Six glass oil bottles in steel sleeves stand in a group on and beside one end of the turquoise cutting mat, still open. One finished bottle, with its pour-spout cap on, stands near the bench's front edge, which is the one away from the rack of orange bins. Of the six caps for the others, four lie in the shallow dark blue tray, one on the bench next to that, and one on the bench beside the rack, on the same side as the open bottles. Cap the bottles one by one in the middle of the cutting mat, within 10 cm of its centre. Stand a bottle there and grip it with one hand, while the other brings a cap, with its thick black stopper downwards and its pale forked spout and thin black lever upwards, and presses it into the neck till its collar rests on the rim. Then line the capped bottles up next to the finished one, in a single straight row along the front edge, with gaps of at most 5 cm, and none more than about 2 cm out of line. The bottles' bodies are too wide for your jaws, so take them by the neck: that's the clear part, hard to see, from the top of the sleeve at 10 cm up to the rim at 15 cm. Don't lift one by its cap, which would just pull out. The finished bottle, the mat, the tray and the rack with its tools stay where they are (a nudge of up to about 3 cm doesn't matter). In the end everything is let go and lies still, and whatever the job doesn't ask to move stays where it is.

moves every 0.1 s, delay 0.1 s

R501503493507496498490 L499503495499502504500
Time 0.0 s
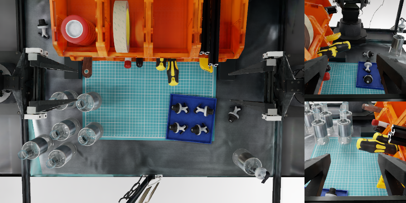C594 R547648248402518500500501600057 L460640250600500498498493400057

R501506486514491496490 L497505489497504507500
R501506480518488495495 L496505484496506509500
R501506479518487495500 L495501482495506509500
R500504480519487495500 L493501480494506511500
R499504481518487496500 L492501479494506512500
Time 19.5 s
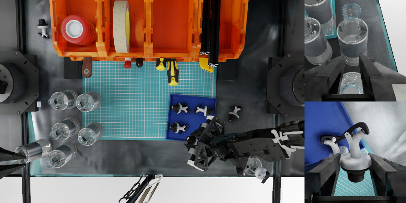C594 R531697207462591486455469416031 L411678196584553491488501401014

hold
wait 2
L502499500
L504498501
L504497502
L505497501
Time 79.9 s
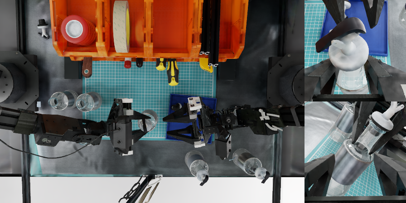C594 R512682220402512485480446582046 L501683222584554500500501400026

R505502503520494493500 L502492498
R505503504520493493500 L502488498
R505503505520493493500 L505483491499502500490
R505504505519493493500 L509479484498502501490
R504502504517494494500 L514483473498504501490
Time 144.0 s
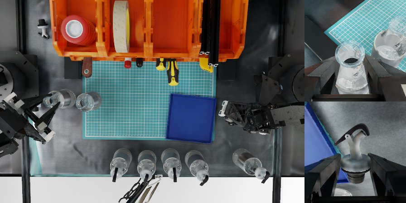C594 R564705222479597485590513459031 L434679241560552560570501429026

R493495498499499503490 L502496496
R494496498 L501497497
R494496499 L501497497
R495496499 L502497497
R495497499 L501499497
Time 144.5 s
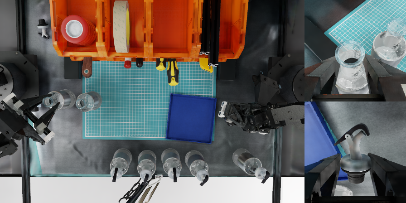C594 R563705222478596484591515461031 L434678241560552560570501429026

R496497499 L501499498
R496498500
hold
hold
hold
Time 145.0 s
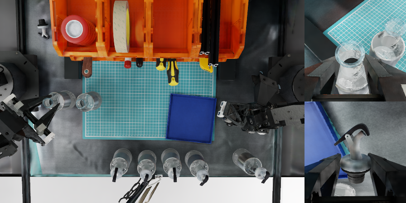C594 R562704222477596484590515460031 L434678240560553560570501429026

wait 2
R493499498500494505490 L498500485500506500490
R486498497500489510490 L496500470500512501490
R487498498500491510490 L495500470500512500490
R488499498501492509490 L503501469500513500490
R489500499501490510490 L512501468500513500490
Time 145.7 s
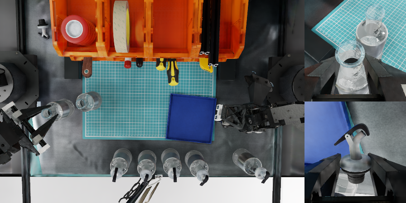C594 R557702221468593481592526470031 L433678232567552553561501421026

R490501499502490509490 L516500467499514500490
R490501500502491509490 L523500470499514500490
R491502500503491509490 L529499473499513500490
R490501500503491510490 L535499476499512500490
R495502501502494506490 L524499484499508500490
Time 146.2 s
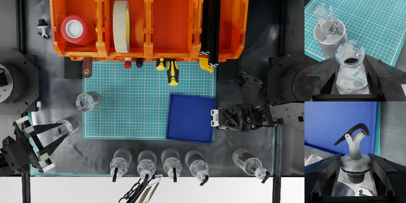C594 R551700219456587478590542486031 L442678219576553538543502410026

R495502501503495506490 L526499490499508500490
R493501501504494508490 L533497493499509500490
R491501499505491510490 L542497495499509500490
R496501499503493506490 L529497496498506499490
R496501499504493506490 L528497499498507499490
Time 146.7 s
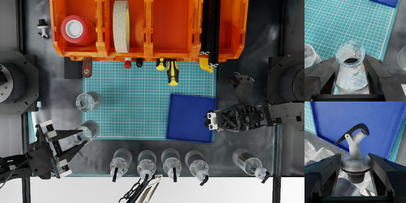C594 R546699219446581477584555497031 L455678215580553528532503405026

R493500499504492508490 L533496502499508499490
R491499499505491510490 L539495506499508499490
R491498499506491511490 L540495510499507500490
R491498499507490511490 L540496510498508500490
R491497499507490511490 L538495509498508499490
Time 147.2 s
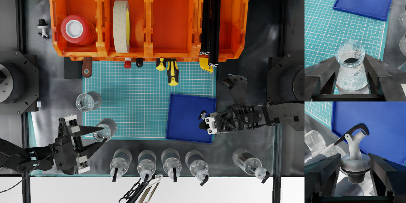C594 R540696219437574477574566510031 L470678216582554519520503402026

R492497499508491511490 L538495510498508499490
R491497500508492511490 L539496510498509499490
R491496500507494511490 L541495511498509499490
R490494499508493512490 L541497509499509499490
R490494499510493513490 L541498506499510499490
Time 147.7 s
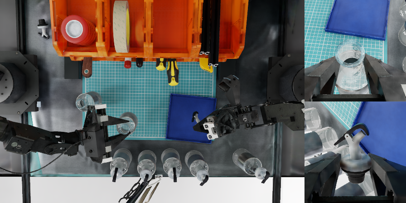C594 R535693219427565477559576527031 L487678221584554508508502400026

R492495499508494510490 L533498503498508499490
R491493500510494512490 L521500501498504499490
R488490500512493515490 L512503499498502499490
R485487501514493517490 L506508498
R484486501515494517490 L504511499
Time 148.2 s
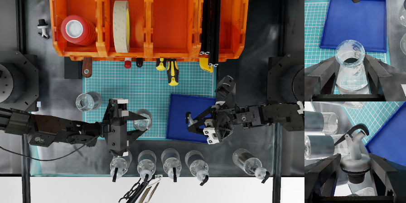C594 R529689220418553480540580545031 L498682222584555501499502400026

R484485501515495517490 L502509500
R483483500515496517490 L500508502
R483481500516496517490 L499506502
R483481500517497517490 L499504503
R483480500517498517490 L498503503
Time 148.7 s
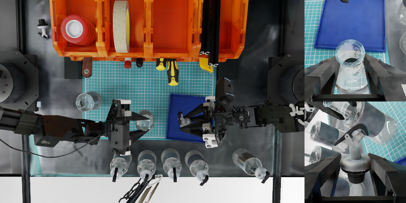C594 R522683222408536486518572567031 L499686221584554499498502400026

R483480499516498517490 L497504504
R483479499516499517490 L496503503
R484480499517500516490 L496504503
R485480498518500516490 L496504503
R485480497517500516490 L496503503
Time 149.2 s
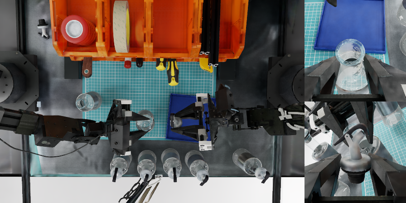C594 R514675223402517493503552585031 L499686221585553499498502400026

R485480497517501516490 L496503503
R485479496517501516490 L497502502
R484480496517502516490 L497502502
R484482496517503516490 L499502502
R481484496517503516490
